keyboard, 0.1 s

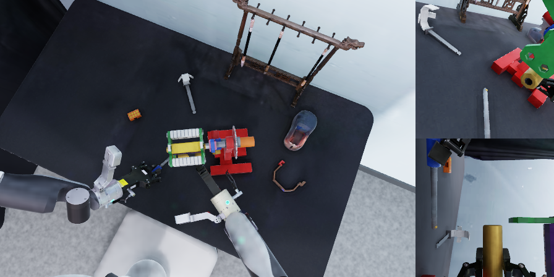R -45 914 168, -56 -4 82, -4 -100 -8, 24. L -170 982 137, 69 55 46, 70 -34 -63, 15. Camera 1029, 0 97 24, 100 0 0

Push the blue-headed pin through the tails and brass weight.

R> f1 x24 L> x15
